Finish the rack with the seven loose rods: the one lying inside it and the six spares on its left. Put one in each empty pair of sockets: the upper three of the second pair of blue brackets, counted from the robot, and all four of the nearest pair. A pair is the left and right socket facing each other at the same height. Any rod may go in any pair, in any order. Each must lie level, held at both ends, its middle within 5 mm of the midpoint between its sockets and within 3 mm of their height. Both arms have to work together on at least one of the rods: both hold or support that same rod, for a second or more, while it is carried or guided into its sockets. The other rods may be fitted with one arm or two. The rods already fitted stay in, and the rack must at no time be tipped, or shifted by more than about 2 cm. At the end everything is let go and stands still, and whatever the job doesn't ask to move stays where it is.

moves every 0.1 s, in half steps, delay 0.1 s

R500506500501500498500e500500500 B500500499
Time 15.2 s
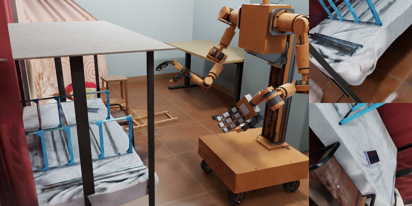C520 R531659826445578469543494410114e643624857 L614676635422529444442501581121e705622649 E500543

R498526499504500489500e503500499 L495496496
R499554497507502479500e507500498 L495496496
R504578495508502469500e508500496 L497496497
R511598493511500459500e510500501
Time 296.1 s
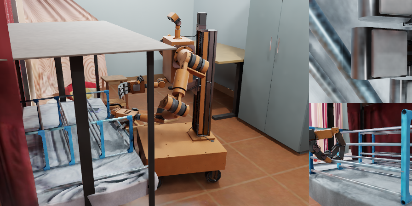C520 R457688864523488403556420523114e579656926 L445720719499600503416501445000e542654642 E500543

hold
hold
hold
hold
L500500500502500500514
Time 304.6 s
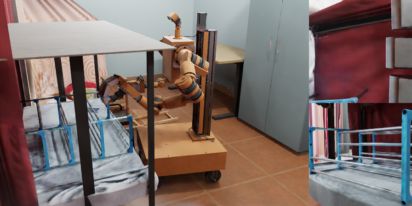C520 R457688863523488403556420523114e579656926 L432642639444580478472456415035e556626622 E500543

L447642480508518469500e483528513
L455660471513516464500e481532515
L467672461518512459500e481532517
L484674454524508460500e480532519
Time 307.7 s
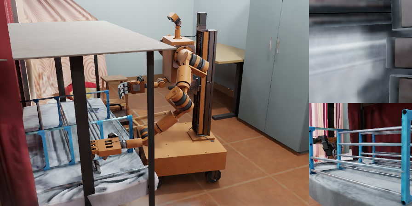C520 R457688863523488403556420523114e579656926 L426726621504597525452524415035e546643632 E500543

L499504504
L497504504
L500504502
L500504502
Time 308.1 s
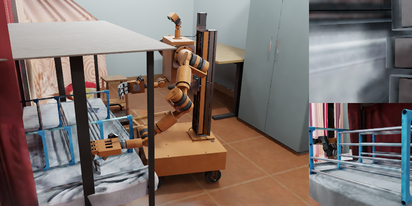C520 R457688863523488403556420523114e579656926 L426727621504597525452524415035e546644633 E500543

L499504504
L499504504
L497504504
L497504504
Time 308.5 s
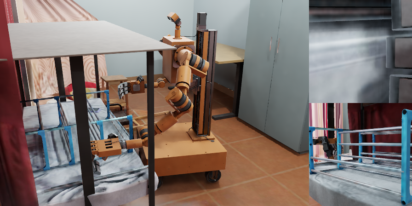C520 R457688863523488403556420523114e579656926 L426728622504597525452524415035e545644633 E500543

L499504504
L500504502
L500502502
L500504502
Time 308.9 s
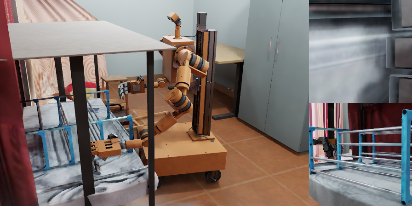C520 R457688863523488403556420523114e579656926 L426728623504597525452524415035e545645634 E500543

L500506500
L500506500
L500506500
L500506500
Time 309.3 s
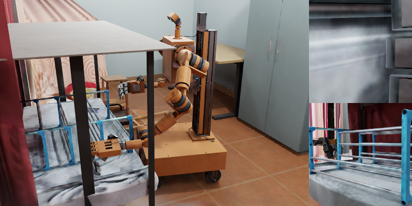C520 R457688863523488403556420523114e579656926 L426729622504597525452524415035e544646634 E500543

L500504500
L500504502
L500506500
L500506500
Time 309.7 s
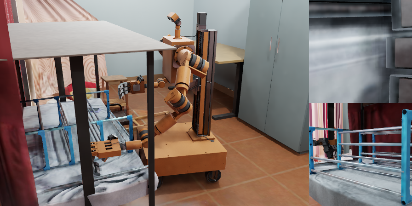C520 R457688863523488403556420523114e579656926 L425730622504597525452524415035e544646635 E500543

L500506500
L500506500
L502506500
L502504502
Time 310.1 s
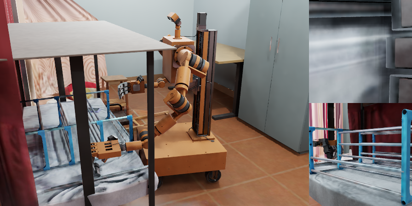C520 R457688863523488403556420523114e579656926 L425731622504597525452524415035e544647635 E500543

L500504500
L500506500
L500506500
L500506500
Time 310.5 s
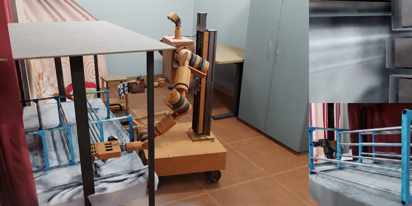C520 R457688863523488403556420523114e579656926 L425732622504597525452524415035e543648636 E500543

L500506500
L500500500
L500500500
hold
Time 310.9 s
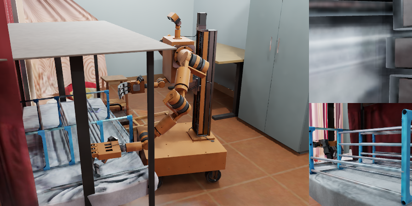C520 R457688863523488403556420523114e579656926 L425732622504597525452523415035e543648637 E500543

hold
hold
L511502504
L523502508
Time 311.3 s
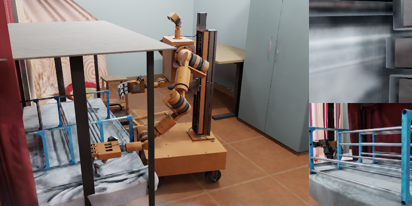C520 R457688863523488403556420523114e579656926 L425732623504597524452523415035e543648636 E500543

L526504511
L527504509
L526502511
L526502511
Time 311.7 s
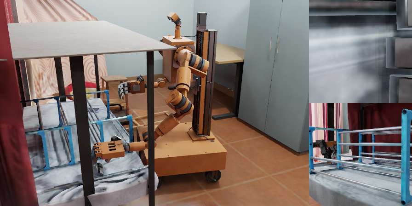C520 R457688863523488403556420523114e579656926 L430733625503597524452523415035e547647635 E500543

L527504509
L526504511
L526502511
L527502509
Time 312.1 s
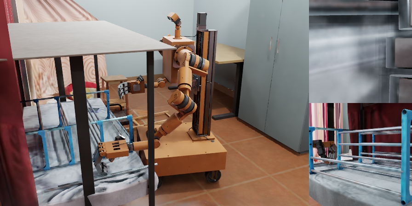C520 R457688863523488403556420523114e579656926 L436733627503597524452523415035e551646633 E500543

L526502511
L526502511
L526502511
L524502511
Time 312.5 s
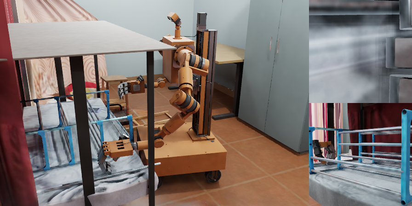C520 R457688863523488403556420523114e579656926 L441733630503597524452523415035e554644631 E500543

L525502509
L527502509
L526502511
L526502511
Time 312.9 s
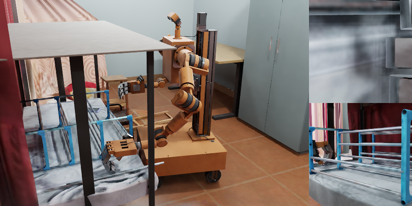C520 R457688863523488403556420523114e579656926 L446733632503597524452523415035e557643630 E500543

L528502511
L526502511
L524502511
L524502511
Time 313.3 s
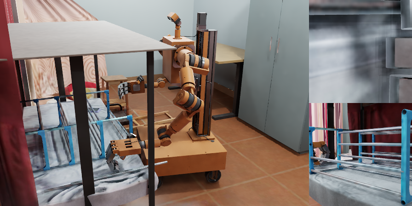C520 R457688863523488403556420523114e579656926 L452733634503597524452522415035e560642629 E500543

L527502509
L527502509
L526502511
L526502511
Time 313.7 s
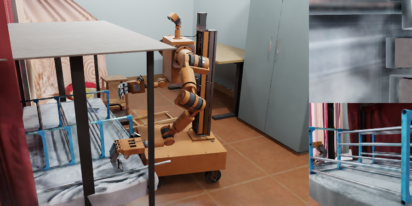C520 R457688864523488403556420523114e579656926 L457733636503597524452523415035e562640628 E500543

L528502511
L526502511
L525502509
L524502511
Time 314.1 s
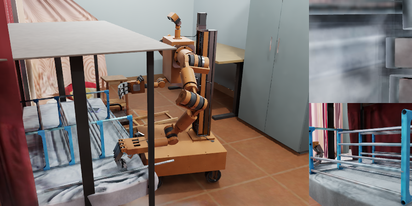C520 R457688864523488403556420523114e579656926 L463734639503597524452523415035e564639628 E500543

L526502511
L528502511
L526500511
L524500511
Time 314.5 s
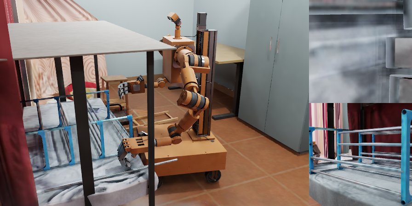C520 R457688864523488403556420523114e579656926 L468734641503597524452523415035e566638627 E500543

L522502510
L515502507
L513502505
L515502507
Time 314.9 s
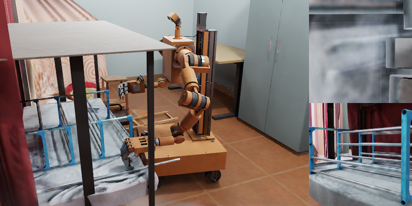C520 R457688864523488403556420523114e579656926 L472734643503597524452523415035e567638627 E500543

L517500507
L515500505
L513502505
L511502506
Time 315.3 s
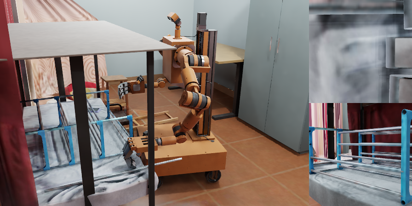C520 R457688864523488403556420523114e579656926 L475734644503597524452523415035e568637627 E500543

L511500506
L511500504
L509502504
L508502503
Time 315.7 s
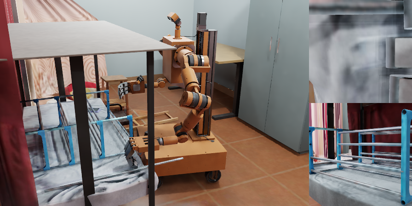C520 R457688864523488403556420523114e579656926 L477734645503597524452523415035e569637627 E500543

L508502503
L508500503
L506500503
L506502501
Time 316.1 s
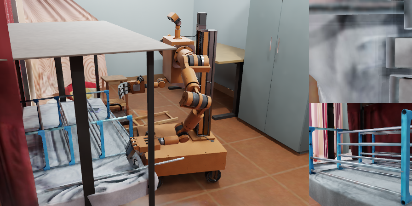C520 R457688864523488403556420523114e579656926 L479734645503597524452523415035e569637627 E500543

L506502501
L504500503
L504500503
L506502503
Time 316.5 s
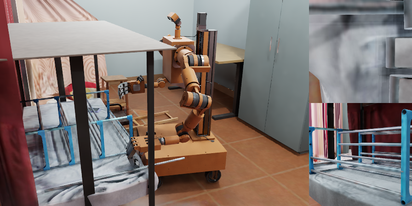C520 R457688864523488403556420523114e579656926 L480734646504597524452523415035e570637627 E500543

L506502501
L506500501
L506500503
L504500503
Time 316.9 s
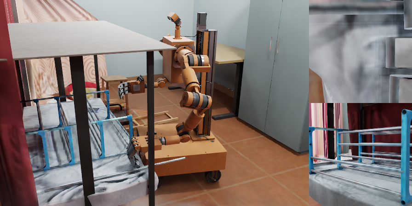C520 R457688864523488403556420523114e579656926 L481734646503597524452523415035e570637627 E500543

L504502501
L504502501
hold
hold
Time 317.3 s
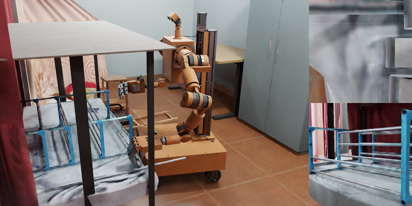C520 R457688864523488403556420523114e579656926 L481734646503597524452523415035e570636626 E500543

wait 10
L500470500
L500440500
L509458504
L519484510
L522492514
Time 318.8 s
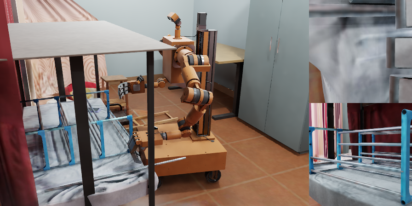C520 R457688864523488403556420523114e579656926 L483726647504597524452523415035e571630624 E500543

L521492516
L519492516
L519492516
L521492516
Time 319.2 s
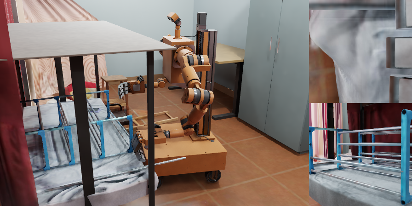C520 R457688864523488403556420523114e579656926 L488725651504597525452524416035e572629624 E500543

L513494508
L513496508
L520494514
L521492516
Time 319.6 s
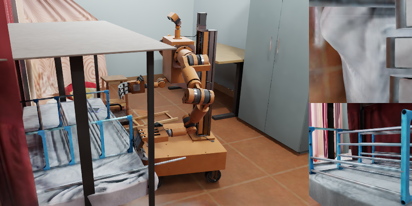C520 R457688864523488403556420523114e579656926 L491724654504597525452524416035e573629624 E500543

L521492516
L519492516
L519492516
L518492513
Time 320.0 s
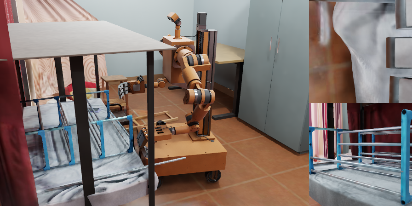C520 R457688864523488403556420523114e579656926 L496722658504597525452524416035e574629624 E500543

L515494509
L513496508
L512496510
L512494510e490500498
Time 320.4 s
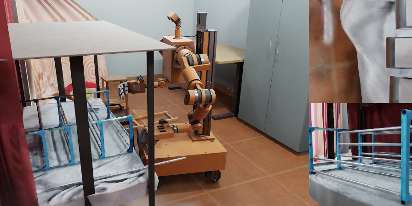C520 R457688864523488403556420523114e579656926 L499721660504597525452524416035e574628624 E500543

L513494508e488500498
L507494507
L507496507
L507498505
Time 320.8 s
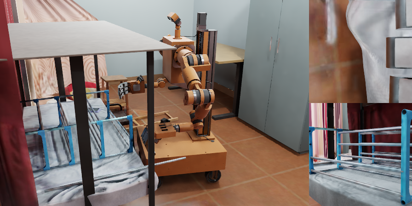C520 R457688864523488403556420523114e579656926 L502720661505597524452524415035e573628623 E500543

L507498505
L507496505
L505496505
L506498503
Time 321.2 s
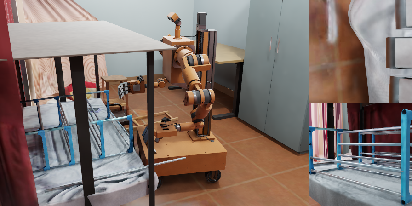C520 R457688864523488403556420523114e579656926 L503720663504597524452523416035e574628624 E500543

L506498503
L503498505
L503498505
L504498503e488502500
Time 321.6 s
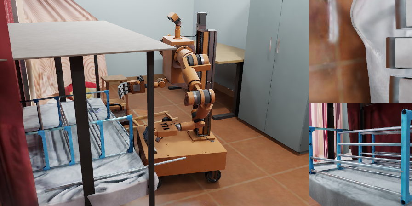C520 R457688864523488403556420523114e579656926 L505719663505597524452523416035e574629624 E500543

L504498501e486502499
L500496502
hold
L502500502
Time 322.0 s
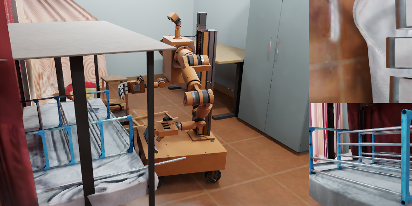C520 R457688864523488403556420523114e579656926 L506719664505597525452524416035e573629623 E500543

L504498503
L504498503
L504498503
L504498503
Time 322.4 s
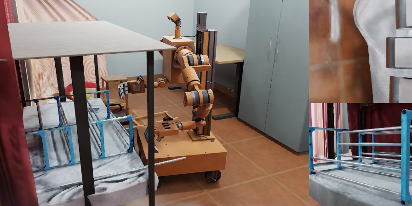C520 R457688864523488403556420523114e579656926 L506719665504597524452523416035e573629624 E500543

hold
hold
Le490502500
Le490502500
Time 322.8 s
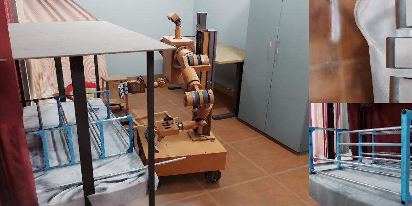C520 R457688864523488403556420523114e579656926 L507719665505597525452524416035e573629624 E500543

hold
hold
hold
L490502488498494502500e495510503
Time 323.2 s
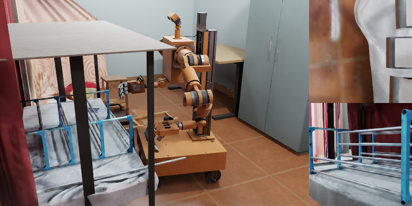C520 R457688864523488403556420523114e579656926 L507718666504597525452524416035e572630624 E500543

L468506455491476506500e494532513
L448512419484456511500e489560526
L447518392479436512500e484580540
L469526382480422507500e478590553
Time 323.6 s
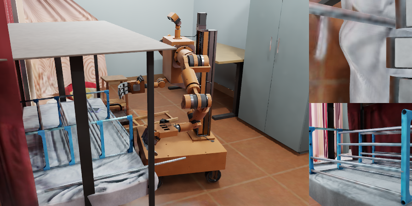C520 R457688864523488403556420523114e579656926 L499720652494599515473513405035e570638628 E500543

L503534395486414499500e473590560
L537542423494414491500e468584565
L556546460501424486500e468568561
L557540490503440484500e474552552
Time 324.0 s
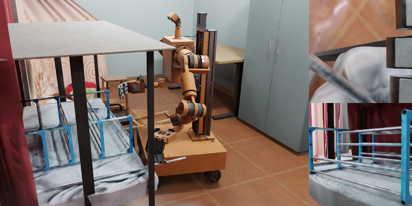C520 R457688864523488403556420523114e579656926 L502728632494600500534502406035e565655640 E500543

L538524505504464489500e484530534
L513510506503488496500e494510511
hold
hold
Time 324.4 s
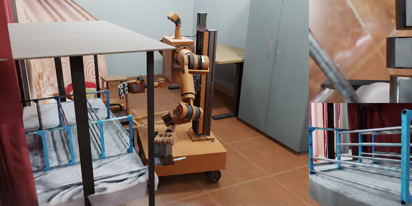C520 R457688864523488403556420523114e579656926 L509733632501600501554500416035e562662646 E500543

hold
hold
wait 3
L500504500
L500510500
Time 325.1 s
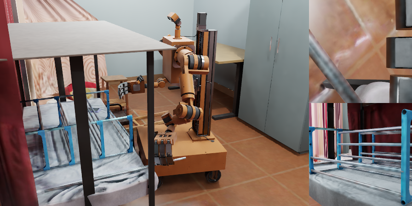C520 R457688864523488403556420523114e579656926 L509733632500600500554500416035e562662646 E500543

L500512500
L500510500
L500508502
L500508502e515508509
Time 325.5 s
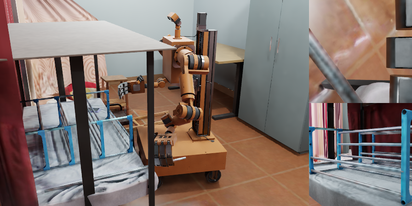C520 R457688864523488403556420523114e579656926 L509734631500600500555500416035e562663647 E500543

L500506500e515506509
L500506500
L500506502
L500506502
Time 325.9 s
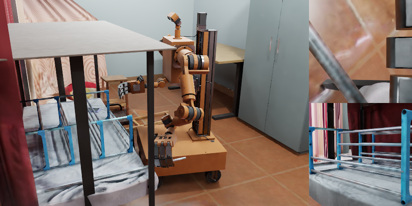C520 R457688864523488403556420523114e579656926 L509736631500600500555500416035e564664649 E500543

L500506500
L500504500
L500504500500502500500
L500504500
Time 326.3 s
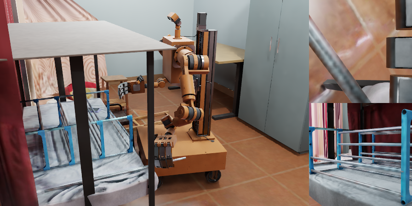C520 R457688864523488403556420523114e579656926 L509737631500600500555500416035e564664649 E500543

L500504500
L500504502e511506508
L500506502e513506508
L500506500
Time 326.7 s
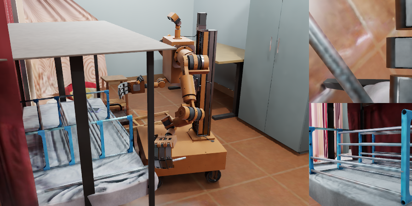C520 R457688864523488403556420523114e579656926 L509738632500600500554500416035e565665650 E500543

L500504500
hold
L500500500500500500467
L500500502500500500467
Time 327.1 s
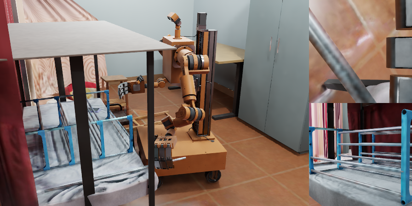C520 R457688864523488403556420523114e579656926 L509738631500600500554500416018e566665651 E500543

hold
hold
hold
hold
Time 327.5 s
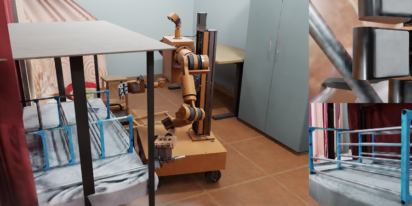C520 R457688864523488403556420523114e579656926 L508739632500600500554500416000e565665651 E500543

hold
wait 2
L500480500
L500460500
L500434498497500507500
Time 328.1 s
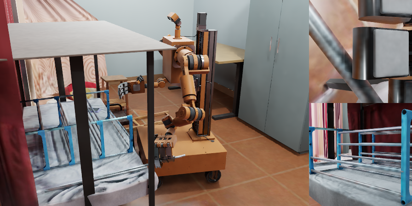C520 R457688864523488403556420523114e579656926 L509736633501600501554500416000e566665650 E500543

L498414498493500515500
L498448498496500511500
L498486498e511498498
L500500500
